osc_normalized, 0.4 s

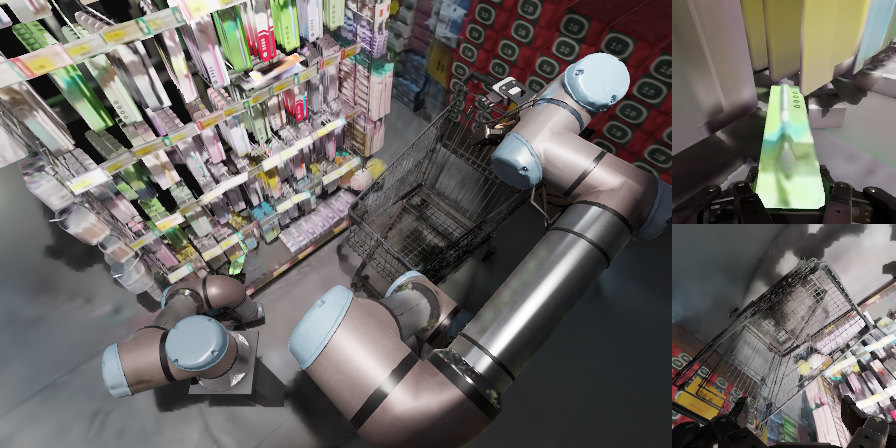R 372 -365 1230, 49 -2 -87, 2 100 -1, 88. L 553 518 198, 82 -5 -57, -10 -99 -5, 60. Camera -189 -16 1797, 54 2 -84, 0 -100 -2

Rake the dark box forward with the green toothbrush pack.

[0.000, 0.000, 0.000, 0.000, 0.000, 0.000, -1.00, 0.025, -0.359, 0.001, 0.006, 0.000, 0.352, 0.10]
